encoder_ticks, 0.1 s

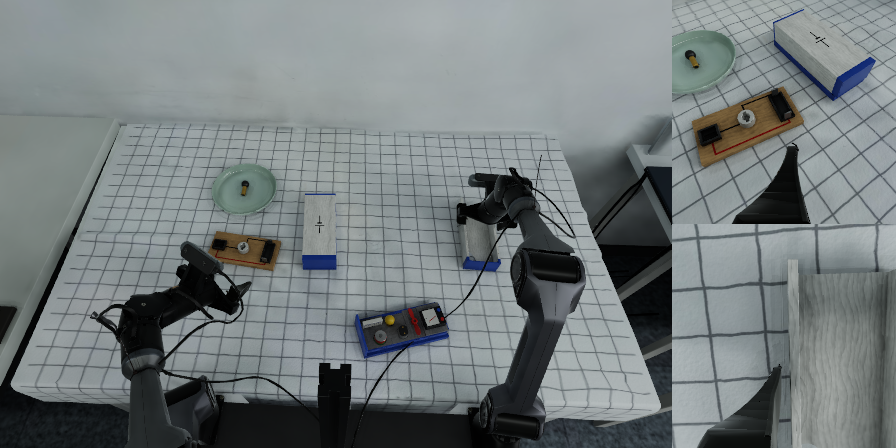R joints -6 122 -95 2 51 -2, 482 -336 39, 25 -1 -97, -4 -100 0, 96. L joints 29 49 -27 -58 56 88, 232 245 167, 66 -42 -62, -54 -84 -1, 69. Camera -133 21 928, 55 2 -83, 5 -100 1
1980,3441,967,2071,2624,2026,96,2375,2606,1745,1389,2683,3045,69

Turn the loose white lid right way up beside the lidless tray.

1981,3456,966,2070,2615,2027,96,2375,2606,1745,1389,2683,3045,70
